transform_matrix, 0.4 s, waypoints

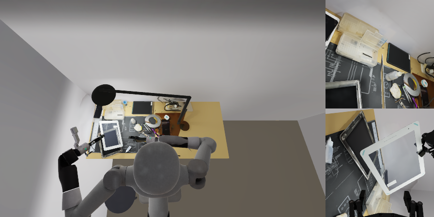R 243 207 168, 12 94 -32, 18 30 94, 69. L 263 433 231, 61 -41 -68, 13 -80 59, 2. Camera 79 -25 1312, 35 -2 -94, -2 -100 1
right matrix: -0.976 0.182 0.117 0.243 0.168 0.300 0.939 0.207 0.136 0.936 -0.324 0.168; gripper: 0.069
left matrix: 0.783 0.128 0.609 0.263 0.447 -0.797 -0.406 0.433 0.434 0.590 -0.681 0.231; gripper: 0.002

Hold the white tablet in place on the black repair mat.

right matrix: -0.933 0.330 0.145 0.259 0.225 0.219 0.949 0.104 0.282 0.918 -0.279 0.210
left matrix: 0.578 -0.262 0.772 0.300 0.270 -0.832 -0.485 0.386 0.770 0.489 -0.410 0.267; gripper: 0.000
